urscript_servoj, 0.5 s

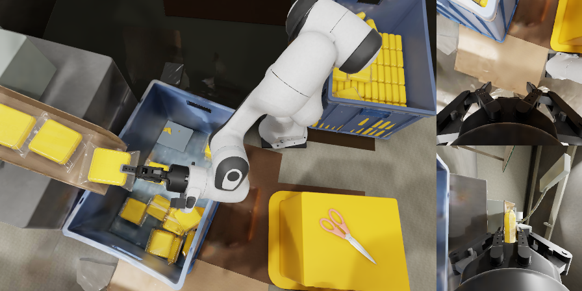R joints 30 -11 21 -143 -125 101 4, 493 -70 483, 94 -10 34, -33 11 94, 26. L joints 0 -40 1 -153 1 112 46, 331 387 311, 0 0 -100, -100 1 0, 85. Camera 258 96 1152, 0 -33 -94, -100 0 0
servoj([0.5172, -0.1843, 0.3676, -2.4943, -2.1856, 1.7599, 0.0728]) # right
rq_move(178) # right
servoj([0.0070, -0.7022, 0.0143, -2.6687, 0.0087, 1.9616, 0.8053]) # left
rq_move(0) # left

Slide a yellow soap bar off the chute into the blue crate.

servoj([0.6082, -0.2794, 0.4414, -2.5174, -1.9097, 1.7874, -0.0529]) # right
rq_move(254) # right
